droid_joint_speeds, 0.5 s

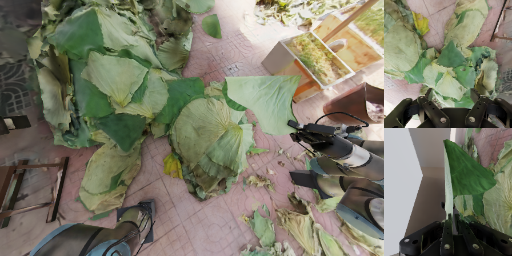R joints 119 -77 147 -246 -70 -92, 320 -118 482, 66 75 -6, -3 -6 -100, 11. L joints 71 -126 111 -103 -82 -15, 376 605 615, 49 -1 -87, 3 100 1, 88. Camera 261 283 826, 27 -12 -96, -16 -98 8

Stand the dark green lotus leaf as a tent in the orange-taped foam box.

[-0.01, 0.00, 0.00, 0.00, 0.00, 0.00, 0.88, 0.00, 0.00, 0.00, 0.00, 0.00, 0.00, 0.00]
